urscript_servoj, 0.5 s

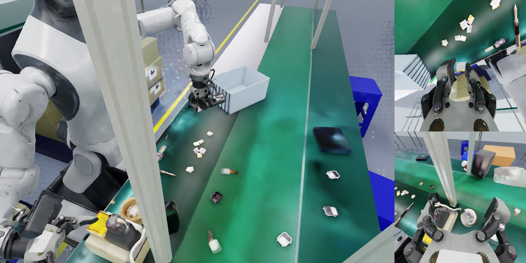R joints -95 -71 148 -119 -14 -47 73, 357 -440 290, 89 37 -27, 38 -92 -2, 121. L joints -15 -35 9 -114 -5 23 -82, 354 206 218, 1 0 -100, -57 -82 0, 20. Camera 639 -533 803, -27 69 -67, 93 37 0
servoj([-1.6644, -1.2305, 2.5787, -2.0724, -0.2495, -0.8143, 1.2697]) # right
rq_move(0) # right
servoj([-0.2600, -0.6174, 0.1636, -1.9960, -0.0880, 0.4038, -1.4265]) # left
rq_move(213) # left

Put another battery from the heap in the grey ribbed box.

servoj([-0.4223, -0.4378, 0.2445, -1.9460, -0.1556, 0.4242, -1.4817]) # left
rq_move(255) # left
